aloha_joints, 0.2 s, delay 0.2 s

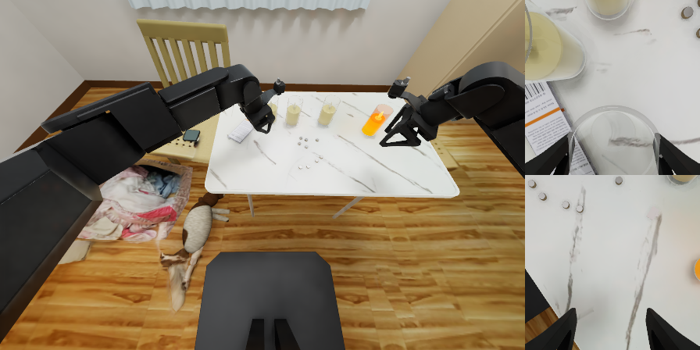R joints -33 55 27 -95 -71 34 84, 529 -309 133, 19 31 -93, 83 -56 -1, 54. L joints 62 -19 -72 72 61 -10 -71, 645 27 67, 17 -25 -95, -86 -51 -2, 64. Torso joints 120. Base. Camera 218 24 468, 50 0 -87, 0 -100 0
[1.081, -0.325, -1.251, 1.249, 1.067, -0.177, -1.243, 0.64, -0.580, 0.952, 0.477, -1.659, -1.241, 0.600, 1.473, 0.54, 0.120, 0.000, 0.000, 0.000]

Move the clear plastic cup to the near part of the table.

[1.041, -0.316, -1.273, 1.386, 1.053, -0.020, -1.271, 0.62, -0.640, 1.002, 0.561, -1.660, -1.257, 0.577, 1.406, 0.55, 0.120, 0.000, 0.000, 0.000]
